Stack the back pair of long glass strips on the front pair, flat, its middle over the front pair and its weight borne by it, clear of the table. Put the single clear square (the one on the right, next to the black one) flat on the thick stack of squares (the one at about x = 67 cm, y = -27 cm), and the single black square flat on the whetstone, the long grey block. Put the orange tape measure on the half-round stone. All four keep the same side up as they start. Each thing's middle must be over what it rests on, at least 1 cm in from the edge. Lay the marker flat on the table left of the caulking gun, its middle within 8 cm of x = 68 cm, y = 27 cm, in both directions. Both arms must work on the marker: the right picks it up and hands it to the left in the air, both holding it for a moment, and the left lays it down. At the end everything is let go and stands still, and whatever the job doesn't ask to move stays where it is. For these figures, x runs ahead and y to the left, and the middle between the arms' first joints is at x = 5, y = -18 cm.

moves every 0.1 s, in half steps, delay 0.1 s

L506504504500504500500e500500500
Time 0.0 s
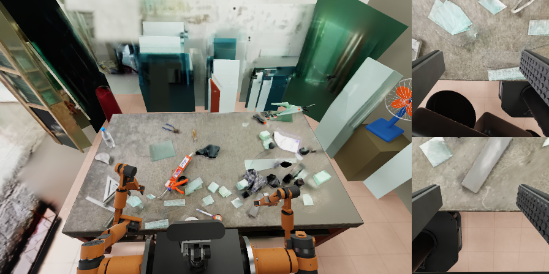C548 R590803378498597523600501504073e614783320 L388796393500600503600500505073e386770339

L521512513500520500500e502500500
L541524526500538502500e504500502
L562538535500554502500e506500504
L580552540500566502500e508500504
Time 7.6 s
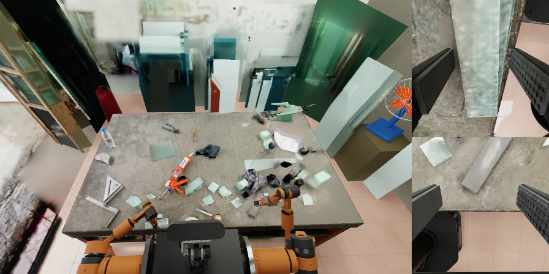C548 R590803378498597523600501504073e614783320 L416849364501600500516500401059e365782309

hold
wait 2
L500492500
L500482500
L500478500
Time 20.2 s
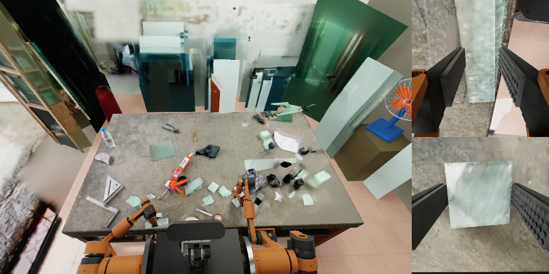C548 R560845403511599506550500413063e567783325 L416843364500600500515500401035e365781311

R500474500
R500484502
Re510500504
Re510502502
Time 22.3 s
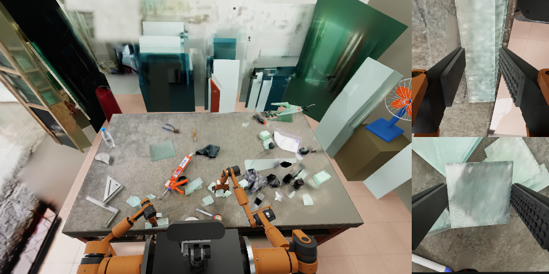C548 R522840420493599511598505517062e568771346 L416843364500600500515500401035e365781311

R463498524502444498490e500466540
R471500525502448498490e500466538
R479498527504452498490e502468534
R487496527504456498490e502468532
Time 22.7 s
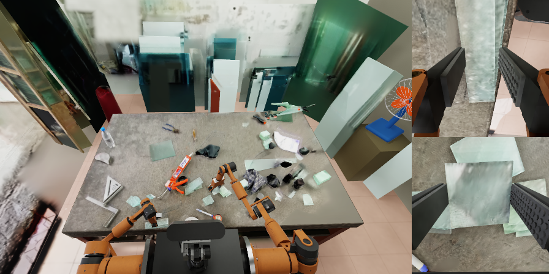C548 R516840426490599510583503556062e568764354 L416843364500600500515500401035e365781311

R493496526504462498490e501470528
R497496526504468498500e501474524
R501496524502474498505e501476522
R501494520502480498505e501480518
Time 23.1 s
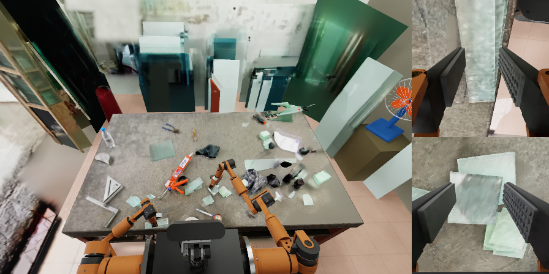C548 R515839431489599510566500575050e569759359 L416843364500600500515500401035e365781311

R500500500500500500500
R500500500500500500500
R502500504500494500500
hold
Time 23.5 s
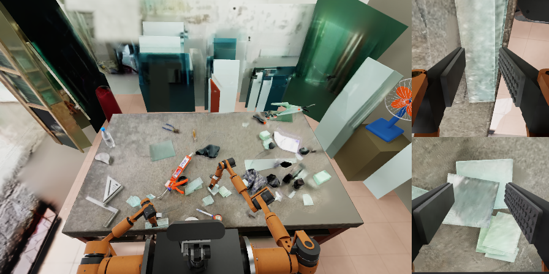C548 R515839432489599510563500578053e569757360 L416843364500600500515500401035e365781311

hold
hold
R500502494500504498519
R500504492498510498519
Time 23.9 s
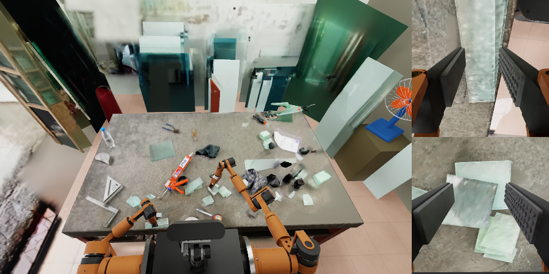C548 R515839432489599510565499576063e568757360 L416843364500600500515500401035e365781311

R500504492498510500513
R502504492498508500500
R502504492498506498500
R500502492500506498500
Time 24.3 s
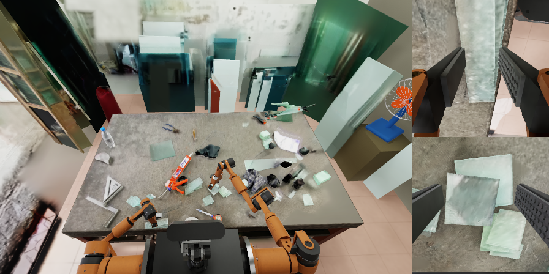C548 R515840430491599510569500572070e568758360 L416843364500600500515500401035e365781311

R500504492500506500500
R502504494498506500500e488506489
R502504494e484504491
R500504494498504498500
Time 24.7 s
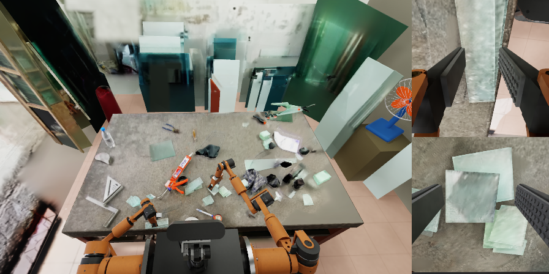C548 R516841429492599509572500569070e567759358 L416843364500600500515500401035e365781311

R500502496
R500502496500504500500
R500502496
R500502496500504500500
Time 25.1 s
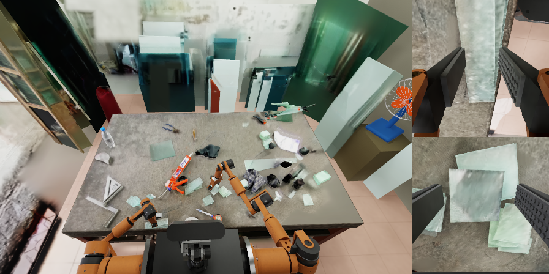C548 R515841428492599509573500568070e566760358 L416843364500600500515500401035e365781311

R502502496498506500500
R502502496
R500502496500504498500
R500502494500506498500
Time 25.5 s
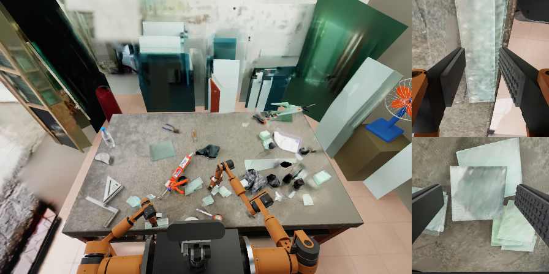C548 R516841428493599509576500565070e566760357 L416843364500600500515500401035e365781311

R502502494
R502502496498502500500
Re488502493
Re488502493
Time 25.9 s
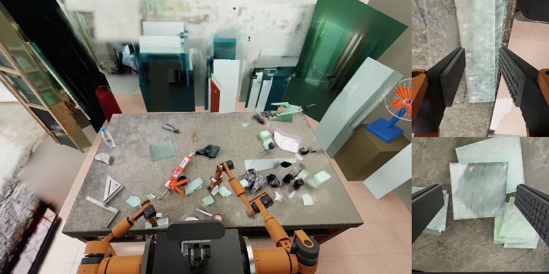C548 R516841427493599508578500563070e566761357 L416843364500600500515500401035e365781311

hold
hold
hold
hold
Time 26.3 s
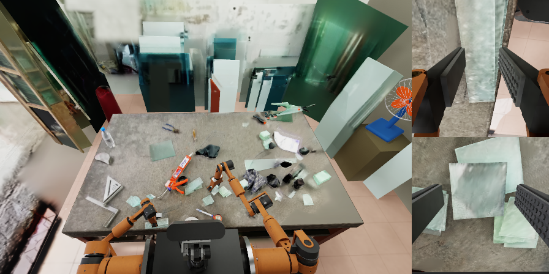C548 R516841427493599508577500563070e565761356 L416843364500600500515500401035e365781311

hold
R498508498
R498512496
R498512494
R498506496
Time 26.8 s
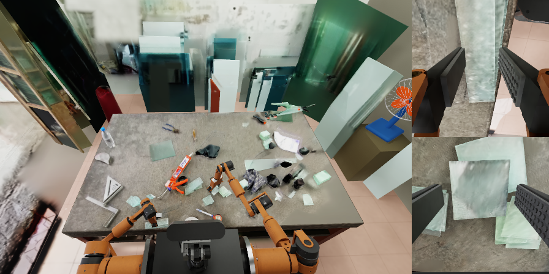C548 R516843426493599508578500563070e565761356 L416843364500600500515500401035e365781311

R500508498
R500510500
R500510500
R500508500
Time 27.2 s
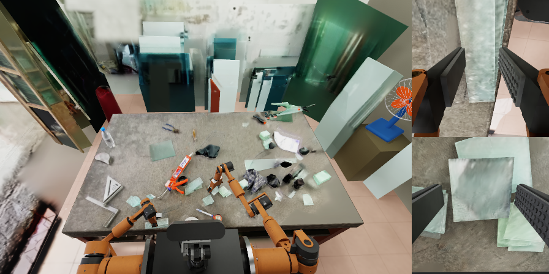C548 R515845426493599508578500563070e565762355 L416843364500600500515500401035e365781311

R500506498
R500506498
R500508500
R498506500
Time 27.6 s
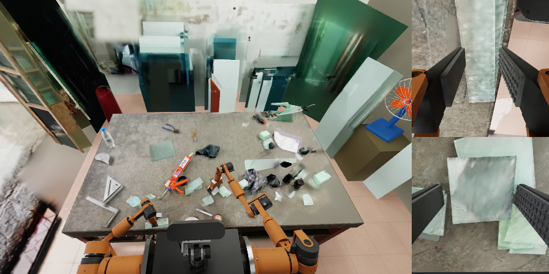C548 R516846425493599508578500563070e564762355 L416843364500600500515500401035e365781311

R500502500500500500483
R500500500500500500483
R500500500500500500488
R500500500500500500491
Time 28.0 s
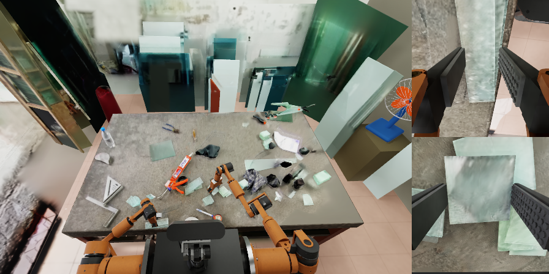C548 R515846426493599508578500563063e564762355 L416843364500600500515500401035e365781311

R500500500500500500491
R500500500500500500491
R500488500
R500476500
R500484500
R500496502e492502496
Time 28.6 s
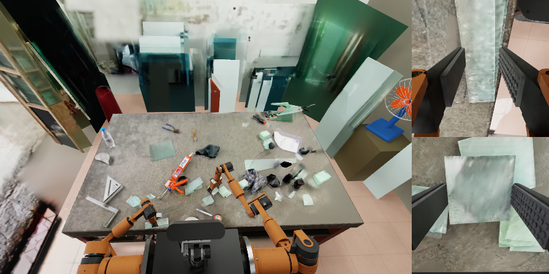C548 R515844425494599508577500563063e564762355 L416843364500600500515500401035e365781311

hold
hold
hold
hold
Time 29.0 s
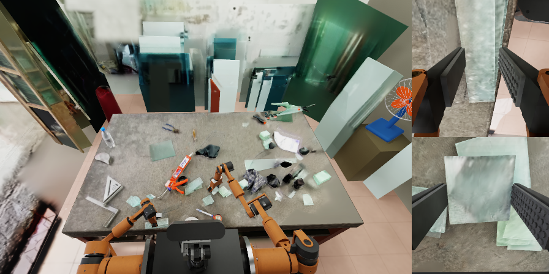C548 R515844426493599508578500563063e564762355 L416843364500600500515500401035e365781311

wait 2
R500502510502488500490
R499504520504476502490
R499502516504486502490
R497500514504488502490
R499504518502480502490
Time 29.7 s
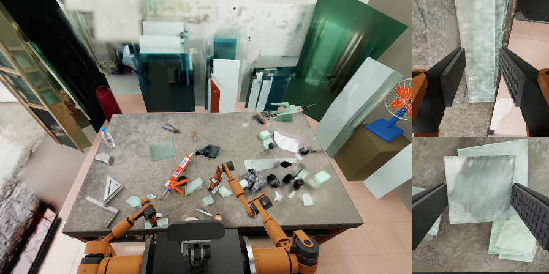C548 R515845429490599509566499575063e564761356 L416843364500600500515500401035e365781311

R499502516502482502490
R500506510502490500490
R500512506
R498508504500498500490
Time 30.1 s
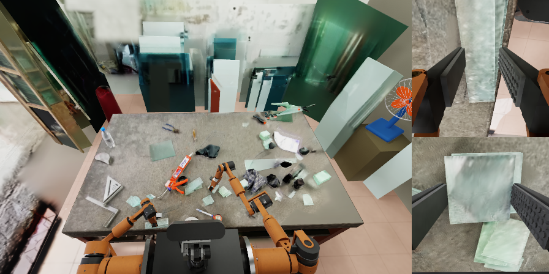C548 R515846431490599510561499579063e564759357 L416843364500600500515500401035e365781311

R498502502500498502514
R500500500500500500510
R500500500500500500508
hold
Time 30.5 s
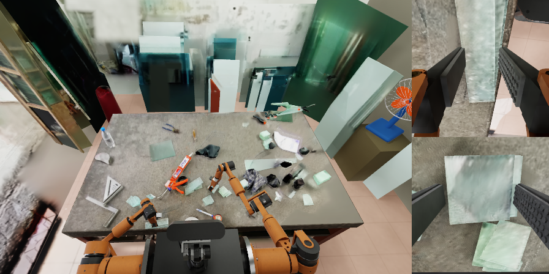C548 R515846431489599510561499580070e564759357 L416843364500600500515500401035e365781311

hold
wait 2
R500490500
R500480498
R500478500
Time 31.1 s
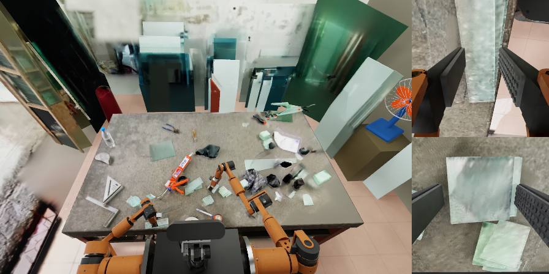C548 R514844431489599510560499580070e564759357 L416843364500600500515500401035e365781311

R502478500
R500478500
R500480500e494502496
R500488502e492502494
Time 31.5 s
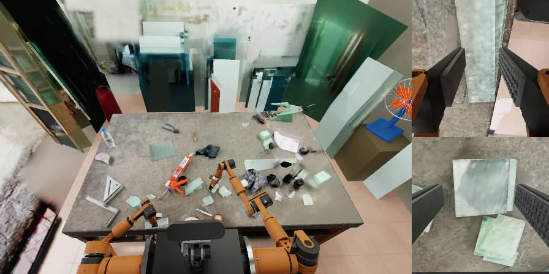C548 R515840432489599510560499580070e564759358 L416843364500600500515500401035e365781311

R502496502
hold
hold
hold
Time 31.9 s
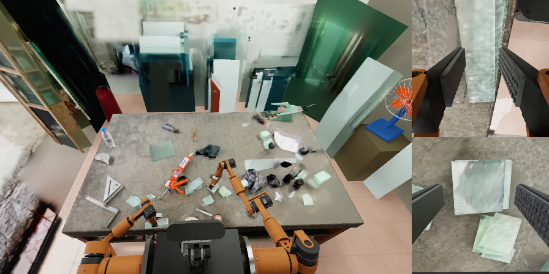C548 R515839431489599510560499580070e563761356 L416843364500600500515500401036e365781311

hold
R496502492e498506494
R492508468498506498500e495522480
R487514437494514498500e492538460
R484518411492520498500e489554441
R489516393492526496500e486562423
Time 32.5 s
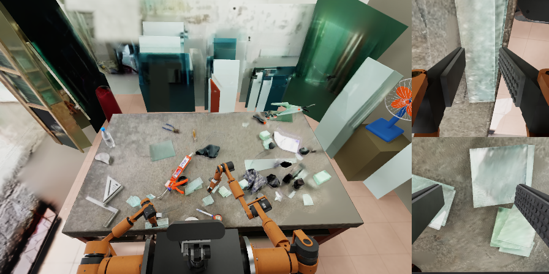C548 R513841420491599508568500573070e562767348 L416843364500600500515500401035e365781311

R498512380492532496500e484566409
R506504376494540496500e485564399
R518500375492544496500e485556397
R526494377492546498500e485546397
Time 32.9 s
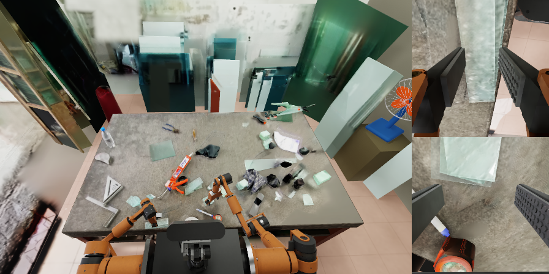C548 R515842391497600504589501546070e558780327 L416843364500600500515500401036e365781311

R531490385492546496500e487538403
R531490399494542496500e488526417
R526490425496532498500e491518436
R518494457496518498500e494508464
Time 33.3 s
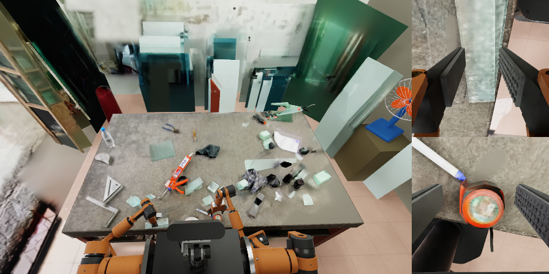C548 R520840373500600501598500521070e556785313 L416843364500600500515500401036e365781311

R507500482498506500500e499502488
hold
hold
hold
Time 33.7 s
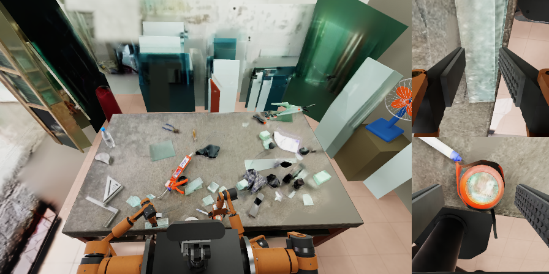C548 R521839371500600500598500518070e556786309 L416843364500600500515500401036e365781311

hold
R500510502
R502520504
R502522502
R500522502e524506509
R500522500e527506513
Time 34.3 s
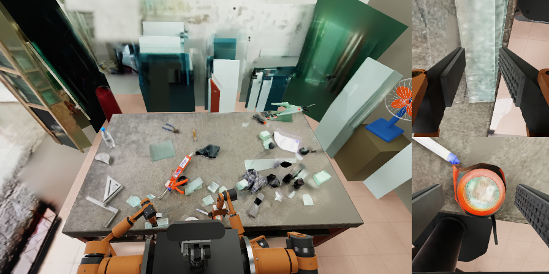C548 R521844371500600500598501518070e557787309 L416843364500600500515500401036e365781311

R504520502
R502514502
R500510500
R500508500
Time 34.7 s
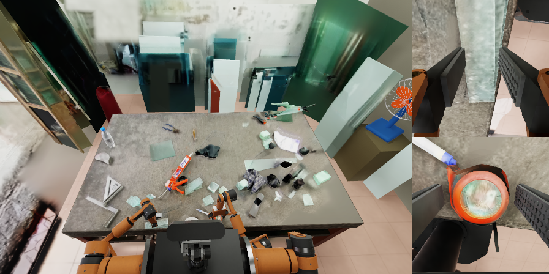C548 R521847372500600500598500518070e561787310 L416843364500600500515500401036e365781311

R500504500500500500475e514502509
R500502500500500500475e514502511
R502500502500498500481
R500500500500500500490
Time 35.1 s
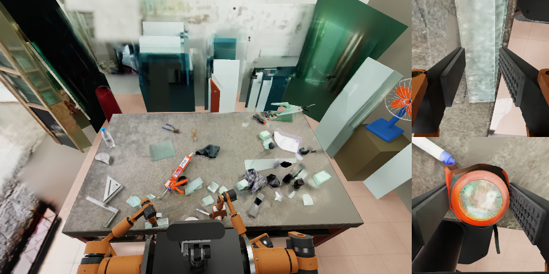C548 R521847372499600500598501518055e562788311 L416843364500600500515500401036e365781311

R500500500500500500490
R500500500500500500490
R500490500
R500478498
R500474500
R500476502
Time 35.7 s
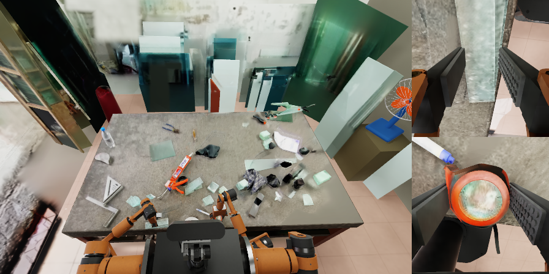C548 R521844371500600500598500518055e563787313 L416843364500600500515500401036e365781311

R500476502e509496520
R500474500e513496523
R502484502
R500496502
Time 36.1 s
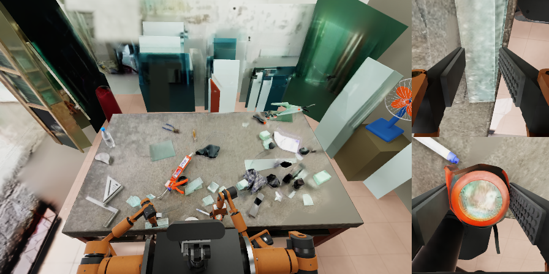C548 R521840372500600500598500518055e563787315 L416843364500600500515500401036e365781311

hold
hold
R494500500e498498504
R478500499500504500490e492496508
R458498500500510502490e481490513
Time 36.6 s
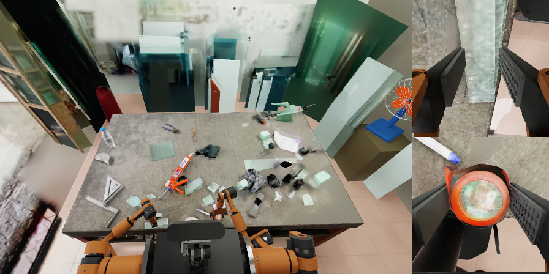C548 R520840371500600499599500516055e562786316 L416843364500600500515500401036e365781311

R440498499498516504490e473486517
R424498496498520504490e467482522
R416498494500520502490e463480524
R412496492500522502490e461476524
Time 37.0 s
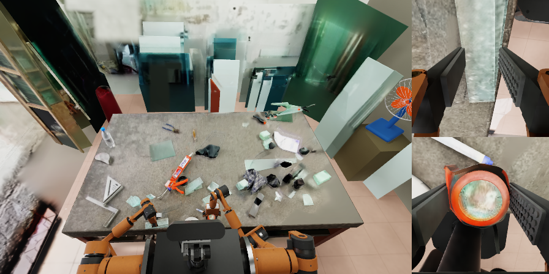C548 R505840370498600498600502501055e556783320 L416843364500600500515500401036e365781311

R412496490498526500490e459474526
R416498488498528500490e457472526
R423498486500528500490e461472522
R429498487500526498490e461472520
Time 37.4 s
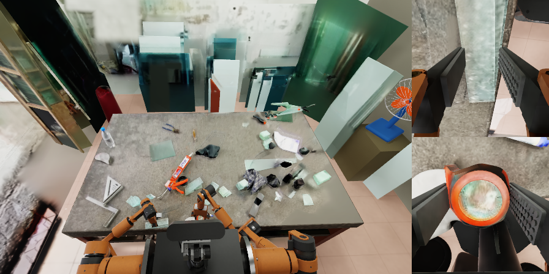C548 R485840367498600498597502476055e547777325 L416843364500600500515500401036e365781311

R441498487500524496490e463472518
R452500490502522496490e469476515
R462500492502520498490e477482511
R474500495502516498490e484486507
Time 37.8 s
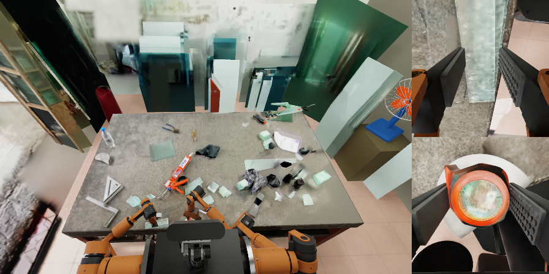C548 R476840365500600499592500461055e541773328 L416843364500600500515500401036e365781311

R484500497500508498490e488490503
R494500498e496496502
hold
hold
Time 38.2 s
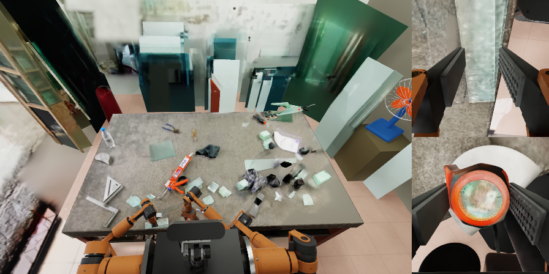C548 R474840365501600499591499458055e539771329 L416843364500600500515500401036e365781311

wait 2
R498510502
R498520504
R500520504
R500516502e511502513
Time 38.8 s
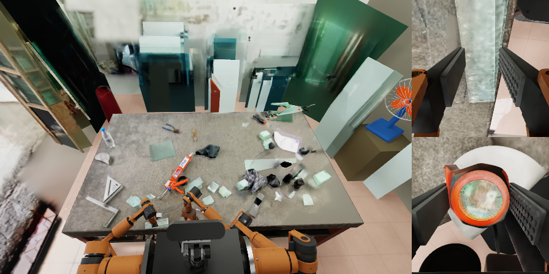C548 R474843366501600499591499458055e540771329 L416843364500600500515500401036e365781311

R500508498500500500515e511500513
R502502502502498500515
R500500502500500500512
hold
